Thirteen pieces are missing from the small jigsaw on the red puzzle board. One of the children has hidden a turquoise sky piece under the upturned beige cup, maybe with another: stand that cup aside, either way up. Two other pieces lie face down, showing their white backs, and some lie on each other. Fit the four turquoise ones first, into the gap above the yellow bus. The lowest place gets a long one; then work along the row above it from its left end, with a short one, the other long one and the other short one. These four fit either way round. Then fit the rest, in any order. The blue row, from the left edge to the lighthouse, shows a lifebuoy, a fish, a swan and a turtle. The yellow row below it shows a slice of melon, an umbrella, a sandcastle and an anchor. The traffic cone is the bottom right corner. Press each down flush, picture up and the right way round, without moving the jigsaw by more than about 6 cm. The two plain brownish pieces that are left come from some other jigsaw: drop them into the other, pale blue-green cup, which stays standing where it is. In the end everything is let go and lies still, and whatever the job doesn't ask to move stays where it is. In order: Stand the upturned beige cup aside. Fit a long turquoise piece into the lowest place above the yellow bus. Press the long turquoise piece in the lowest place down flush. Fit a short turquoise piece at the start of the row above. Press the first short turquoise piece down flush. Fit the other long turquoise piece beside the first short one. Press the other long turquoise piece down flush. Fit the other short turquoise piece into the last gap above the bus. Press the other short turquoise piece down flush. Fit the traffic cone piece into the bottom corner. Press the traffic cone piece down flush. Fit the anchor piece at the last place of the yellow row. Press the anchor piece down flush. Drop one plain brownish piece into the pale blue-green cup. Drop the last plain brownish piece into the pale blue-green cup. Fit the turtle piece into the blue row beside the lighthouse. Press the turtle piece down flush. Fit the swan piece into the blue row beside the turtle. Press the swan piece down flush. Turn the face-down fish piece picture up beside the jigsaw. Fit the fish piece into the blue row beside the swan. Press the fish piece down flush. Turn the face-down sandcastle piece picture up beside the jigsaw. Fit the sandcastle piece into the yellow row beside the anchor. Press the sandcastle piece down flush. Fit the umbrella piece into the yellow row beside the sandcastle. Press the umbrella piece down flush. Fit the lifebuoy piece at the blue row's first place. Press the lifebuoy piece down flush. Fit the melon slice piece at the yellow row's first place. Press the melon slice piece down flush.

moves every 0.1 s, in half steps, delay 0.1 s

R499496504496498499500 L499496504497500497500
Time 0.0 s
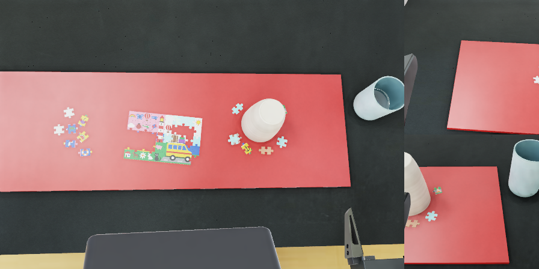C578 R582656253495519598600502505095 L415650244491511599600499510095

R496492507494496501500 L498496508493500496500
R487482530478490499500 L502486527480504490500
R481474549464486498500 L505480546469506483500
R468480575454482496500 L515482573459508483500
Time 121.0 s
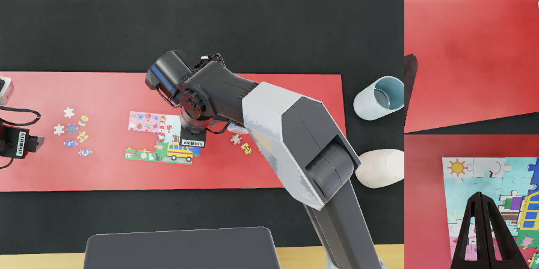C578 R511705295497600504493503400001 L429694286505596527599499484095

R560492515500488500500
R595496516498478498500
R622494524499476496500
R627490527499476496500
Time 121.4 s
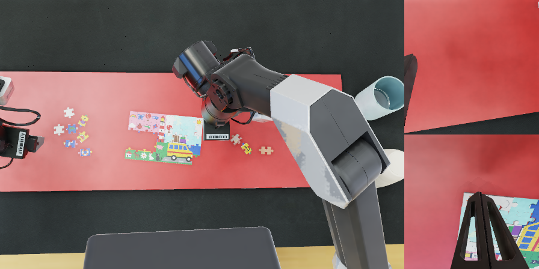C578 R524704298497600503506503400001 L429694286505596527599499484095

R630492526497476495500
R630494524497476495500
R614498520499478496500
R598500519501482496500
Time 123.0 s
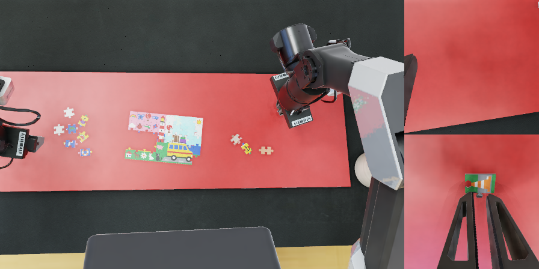C578 R559708305501600500533500406018 L429694286505596527599499484095

R502516500
R500514498
R500512498
R500508498
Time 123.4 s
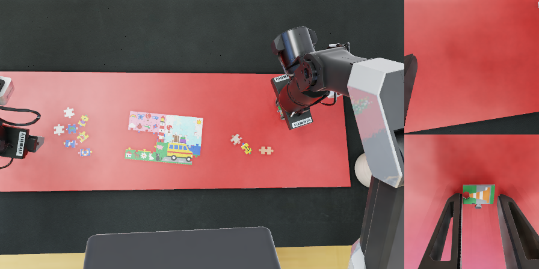C578 R559710305501600501533500406026 L429694286505596527599499484095

R500506498
R500506498
R500506498
R500506498
R500506498
R500506498
R500506498
R500506498
R500506500
R500506498
R500506498
R500506498
R500506498498500500495
R500506498498500500495
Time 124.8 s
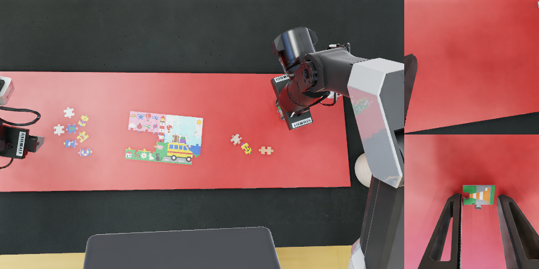C578 R559710305500600501533501406026 L429694286505596527599499484095

R500506500498500500495
R500506502500500500495
R500504502500500500495
R500504502500500500495
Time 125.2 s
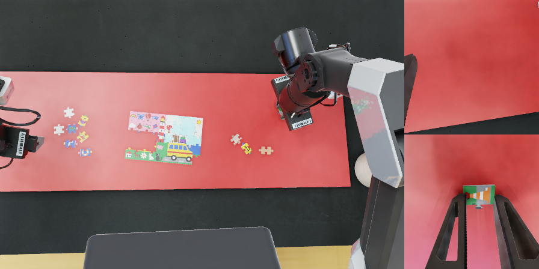C578 R560710304501600500533500406020 L429694286505596527599499484095

R499504504500500500495
R499504504500500500495
R499504504500500500495
R500502502500500500508
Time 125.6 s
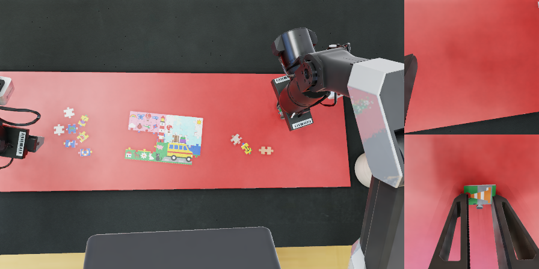C578 R560710304501600500533500405019 L429694286505596527599499484095

R500498502
R500492502
R500488502
R500486502
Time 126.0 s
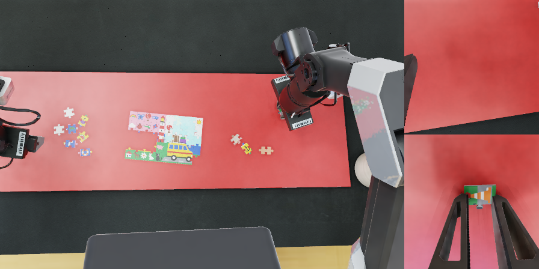C578 R560710304501600499533499406019 L429694286505596527599499484095

R500484502
R500486502
R499486504
R499486504
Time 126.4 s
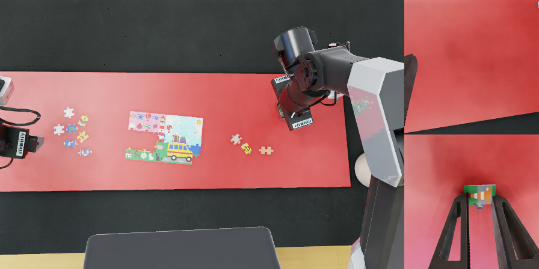C578 R560710304501600499533499406019 L429694286505596527599499484095

R499486504
R499486504
R500490502
R500492502
R500494502
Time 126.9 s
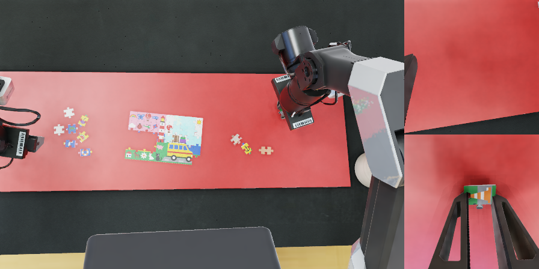C578 R560709304501600499533499406019 L429694286505596527599499484095

hold
hold
hold
R489490494500502500500
R478480487500506500500
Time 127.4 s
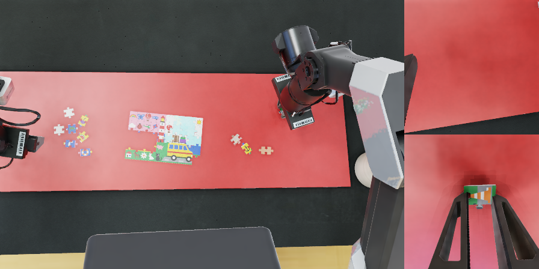C578 R560708304501600499532499405019 L429694286505596527599499484095

R442484463500514500500
R412494442500522500500
R392502422498522500500
R388504419500524500500
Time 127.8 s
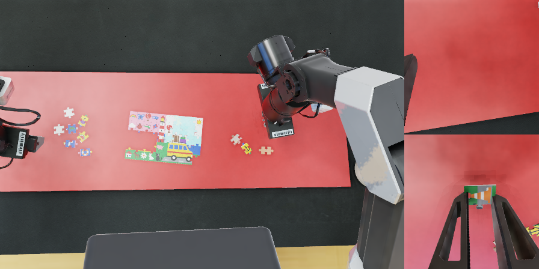C578 R547706297500600500517499401019 L429694286505596527599499484095

R387502419500524500500
R387500419500522500500
R406502433498516498500
R424508445498512498500
